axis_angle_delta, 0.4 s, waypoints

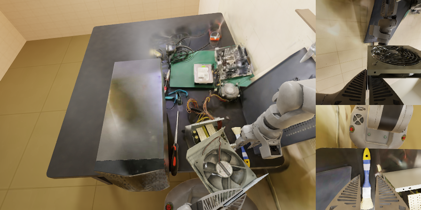R 539 -85 22, 2 7 -100, -13 99 7, 41. L 314 42 295, 56 -78 29, 81 59 0, 4. Camera 258 188 768, 54 14 -83, 10 -99 -10

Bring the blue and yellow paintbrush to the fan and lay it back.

right position: 0.1 -0.2 -0.4; rotation: -0.53 -0.57 -0.63 0.3; gripper: 4.1
left position: 0.0 0.0 0.0; rotation: -0.76 0.56 -0.32 0.1; gripper: 0.0
